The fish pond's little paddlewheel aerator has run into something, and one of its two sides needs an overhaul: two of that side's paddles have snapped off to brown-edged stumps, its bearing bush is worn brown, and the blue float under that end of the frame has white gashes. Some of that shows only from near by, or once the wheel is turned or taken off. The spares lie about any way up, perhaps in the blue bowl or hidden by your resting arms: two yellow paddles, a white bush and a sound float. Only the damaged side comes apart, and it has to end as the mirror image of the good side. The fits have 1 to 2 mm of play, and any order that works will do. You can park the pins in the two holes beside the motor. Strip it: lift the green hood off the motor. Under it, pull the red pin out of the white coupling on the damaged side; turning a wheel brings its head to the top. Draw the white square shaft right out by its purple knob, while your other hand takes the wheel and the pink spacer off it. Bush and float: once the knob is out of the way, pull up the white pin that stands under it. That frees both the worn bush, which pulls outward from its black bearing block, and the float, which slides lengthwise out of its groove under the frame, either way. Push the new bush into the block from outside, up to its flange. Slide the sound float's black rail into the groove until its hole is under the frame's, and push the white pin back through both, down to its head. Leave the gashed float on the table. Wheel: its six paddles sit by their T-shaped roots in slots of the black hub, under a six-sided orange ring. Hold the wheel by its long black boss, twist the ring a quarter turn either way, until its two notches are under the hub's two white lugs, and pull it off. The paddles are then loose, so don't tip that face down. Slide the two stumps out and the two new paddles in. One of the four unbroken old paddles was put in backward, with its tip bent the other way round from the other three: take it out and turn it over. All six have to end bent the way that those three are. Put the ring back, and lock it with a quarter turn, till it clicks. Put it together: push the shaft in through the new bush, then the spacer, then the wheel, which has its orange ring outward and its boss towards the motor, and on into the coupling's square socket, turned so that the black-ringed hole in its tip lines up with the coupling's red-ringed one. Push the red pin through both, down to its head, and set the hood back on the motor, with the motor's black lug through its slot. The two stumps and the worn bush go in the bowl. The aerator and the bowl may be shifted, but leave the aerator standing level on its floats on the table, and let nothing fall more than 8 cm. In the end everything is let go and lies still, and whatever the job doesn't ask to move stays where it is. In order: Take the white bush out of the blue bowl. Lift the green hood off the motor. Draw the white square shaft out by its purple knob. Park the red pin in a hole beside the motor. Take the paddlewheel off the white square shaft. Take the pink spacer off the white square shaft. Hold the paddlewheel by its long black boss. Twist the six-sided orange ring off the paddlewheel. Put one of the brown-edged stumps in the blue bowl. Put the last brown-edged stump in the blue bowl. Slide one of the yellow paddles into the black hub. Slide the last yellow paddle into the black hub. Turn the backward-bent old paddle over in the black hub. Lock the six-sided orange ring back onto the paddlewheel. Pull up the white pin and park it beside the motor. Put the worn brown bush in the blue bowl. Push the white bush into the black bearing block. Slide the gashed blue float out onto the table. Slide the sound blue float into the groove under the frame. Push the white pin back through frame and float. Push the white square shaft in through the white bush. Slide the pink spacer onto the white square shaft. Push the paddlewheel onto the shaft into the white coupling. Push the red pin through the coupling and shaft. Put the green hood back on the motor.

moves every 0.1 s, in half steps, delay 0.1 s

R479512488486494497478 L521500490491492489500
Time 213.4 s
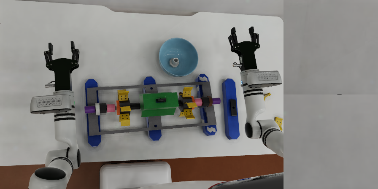C574 R618673349492497600599491508057e623626245 L472679328491499600599490509058e475629229

R458524476473488493478 L542498480480484478500
R456512475465486492487e603398579 L555492475475486467500
R460506476465486492500e576404564 L551490473473490467500
R460510478467488493500 L547494475473496467500
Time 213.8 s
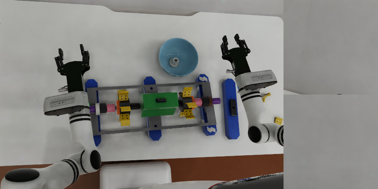C574 R609679343484517597598489518036e634616253 L481679324483514598596479519058e466626229

R460518478467488491500 L543498476473500469500
R454520477467488493500 L538496480473502471500
R456520477469488493500 L536496482471502473500
R454522477469486493500 L534496485470496475500
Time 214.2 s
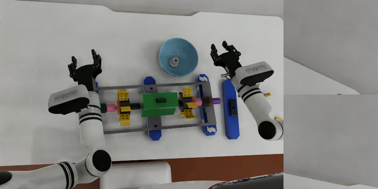C574 R600684337478541588595489529036e639602262 L489679319488537592590464526058e458620229

R452522475467486493500 L536494486470492477500
R452520475467486493500 L536494486470490479500
R450520475469486493500 L533494487470490479500
R452522475469486491500 L533494487472486483500
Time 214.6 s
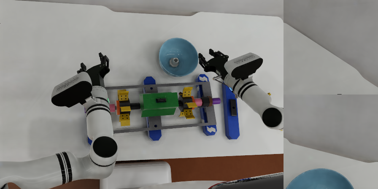C574 R590690331472563573591493541036e635590269 L496679316490558581582458540058e456617234

R449522473467486491500 L533492487471482487500
R446520474467486493500 L540494486473478489500
R444520474467486493500 L542494486473476493500
R464512482480492496500 L544498482474474495500
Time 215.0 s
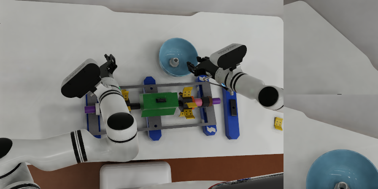C574 R581695325471580553587498550036e626581274 L501678313484575565570462560058e464616244

R480500496 L548496481477472494500
L557498474479470494500
L563496472483468494500
L574496467485472490500
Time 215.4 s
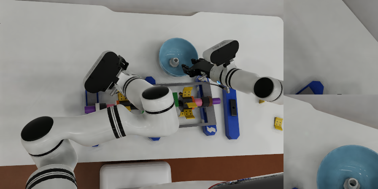C574 R577696324471583548585500552036e621578276 L509677309475584547553471580058e481616253

L576496466487474485500e568482525
L557498474491482487500e540478524
L553494477493486485500
L561494472494482479500
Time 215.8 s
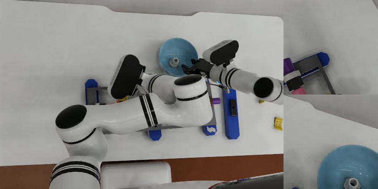C574 R577696324471583548585500552036e621578276 L522677303476590536535473590058e494614257

L553496475494486481500
L551496473490486481500e510478517
L559496470486482476500e508474521
L561492478485482474500
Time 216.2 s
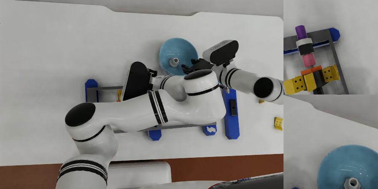C574 R577696324471583548585500552036e621578276 L533676297486595528519475595058e498612258

L557494476481480474500
L536498484487488485500
L534498485487492487500e494476517
L538496482486490484500e492474519
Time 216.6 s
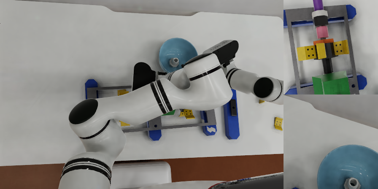C574 R577696324471583548585500552036e621578276 L543675292498599516505484599058e500610260

L529492491487488485500
L517496494493492491500
L515498493495494493500
L519500492493494491500e493484511
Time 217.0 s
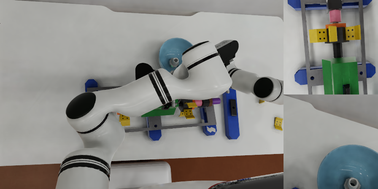C574 R577696324471583548585500552036e621578276 L548675290505599509498491600058e499607262

L521500492493494491500e491482513
L512496499495496493500
L512496497494496495500
L513498495495494493500
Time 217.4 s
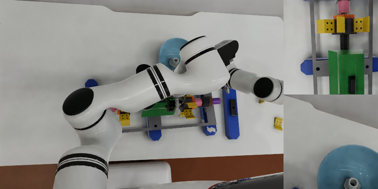C574 R577696324471583548585500552036e621578276 L551674289510599504494496600058e498605263

L515498493495496493500
L513500493496498496500e491488507
L506500497e491486509
L500498504
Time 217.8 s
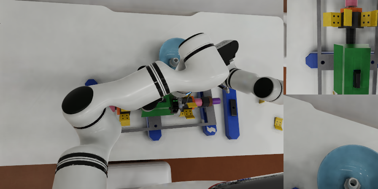C574 R577696324471583548585500552036e621578276 L554674287513599501491500600058e497605264

hold
hold
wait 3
R495522512 L484524498
R487544525 L466548495
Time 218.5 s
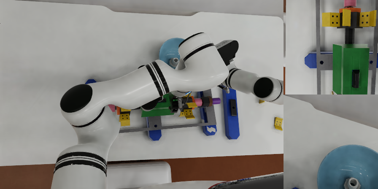C574 R577697326471583548585500552036e620581275 L553676287514599502492499600058e496605264

R484546516 L462550494498498500500
R483546512 L482544498
R484544516500498500500 L494540501
R487540513 L498536498e494500499
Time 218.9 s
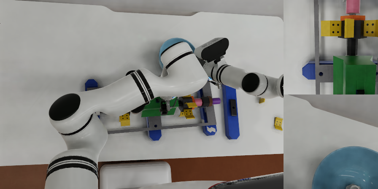C574 R575705331471583548585499552036e617588274 L548684287514599502492500600058e492609261

R490530503 L500524498e493494505
R492524503 L498512504
R493522505 L500510502
R494520503 L500510500
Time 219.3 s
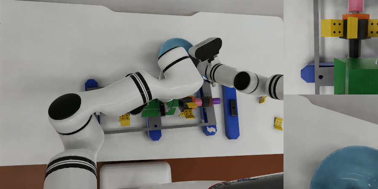C574 R573710333471583548585499552036e615595273 L549688287514599501491500600058e491609261

R496516502 L500510498
R496514502 L498508498
R496510500 L498506498e497488508
R496512500 L500504500e495486510
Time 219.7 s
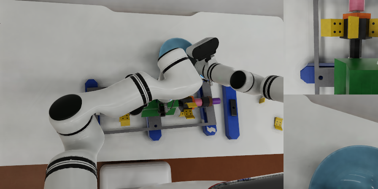C574 R572713334471583548585500552036e613599271 L549690286514599501491500600058e491609261

R498514504 L497500506
R498512502
R498508498
R498504498
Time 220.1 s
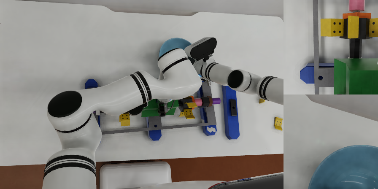C574 R571715335471583548585500552036e612601270 L549690287514599501491500600058e491607262

R500502498500500500463 L500500500498500500460
R500502496500500500463 L500500500500500500460
R502502498500500500477 L502500500500500500460
R502502498500500500479 L500500500500500500460
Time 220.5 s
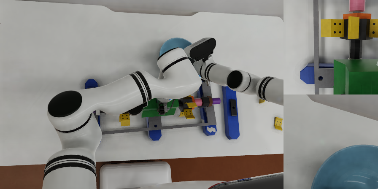C574 R571715335471583548585500553022e612601270 L549690287514599501491500600046e491607262

R502502498500500500479 L500500500500500500460
R502500498500500498479
hold
hold
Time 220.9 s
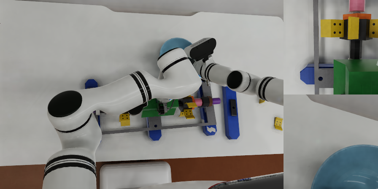C574 R571715335471583548585499552022e612601270 L548690287514599501491500600046e491607262

hold
hold
R503472494 L500478500
R505442490 L500458500
R514406499 L500436500
